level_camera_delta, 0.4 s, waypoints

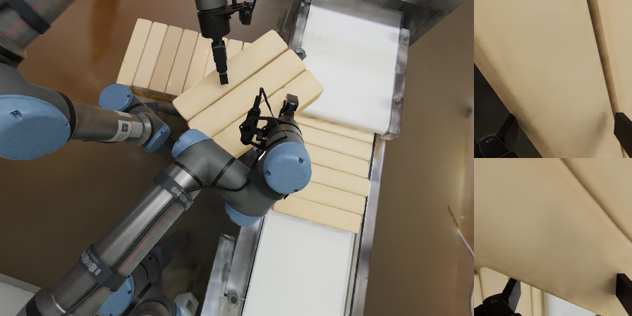R 159 590 232, 18 78 60, 21 -63 75, 88. L -4 596 353, 17 79 -58, 7 -60 -80, 88. Camera 969, 6 98 19, 100 -6 0

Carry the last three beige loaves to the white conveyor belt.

R507503481501503500499 L514506483499503500500
